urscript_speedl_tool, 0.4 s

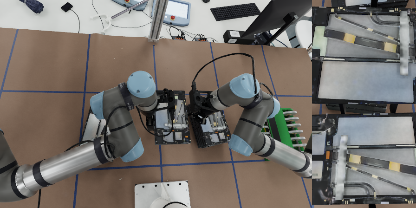R 284 758 265, -24 97 -1, -5 -1 100, 0. L 112 772 254, 24 97 0, 6 -1 -100, 88. Camera 980, 16 92 37, 99 -17 0

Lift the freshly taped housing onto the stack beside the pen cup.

speedl(in_tool([0.049, -0.008, 0.023, -0.01, 0.01, 0.03]), a=5) # right
rq_move(255) # right
speedl(in_tool([-0.057, 0.004, -0.004, 0.00, 0.01, 0.03]), a=5) # left
rq_move(0) # left
